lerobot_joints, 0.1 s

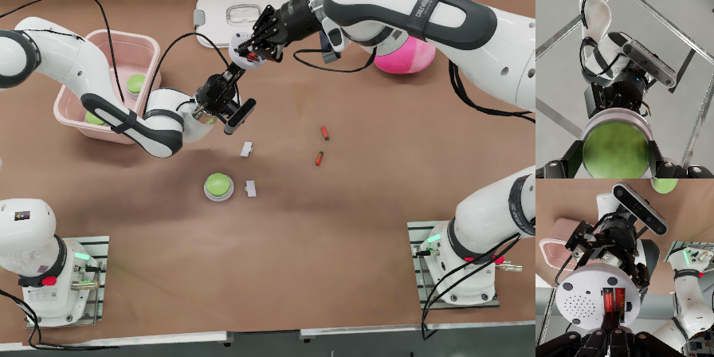R joints 21 -18 25 -128 68 136 94, 330 2 455, 0 81 -59, -100 -1 -2, 0. L joints 6 54 -50 -123 -112 71 -33, 344 6 409, 1 -50 87, 81 -51 -31, 66. Camera -272 -23 1195, 39 -1 -92, -5 -100 -1
{"right_j1.pos": 21.0, "right_j2.pos": -18.0, "right_j3.pos": 25.1, "right_j4.pos": -127.7, "right_j5.pos": 67.7, "right_j6.pos": 136.1, "right_j7.pos": 94.2, "right_grip.pos": 0, "left_j1.pos": 5.8, "left_j2.pos": 54.2, "left_j3.pos": -49.8, "left_j4.pos": -123.0, "left_j5.pos": -111.6, "left_j6.pos": 70.8, "left_j7.pos": -33.1, "left_grip.pos": 78}

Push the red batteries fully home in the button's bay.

{"right_j1.pos": 20.8, "right_j2.pos": -17.7, "right_j3.pos": 25.0, "right_j4.pos": -127.1, "right_j5.pos": 67.1, "right_j6.pos": 135.4, "right_j7.pos": 94.6, "right_grip.pos": 0, "left_j1.pos": 5.8, "left_j2.pos": 54.1, "left_j3.pos": -50.0, "left_j4.pos": -122.8, "left_j5.pos": -111.7, "left_j6.pos": 70.8, "left_j7.pos": -33.3, "left_grip.pos": 31}
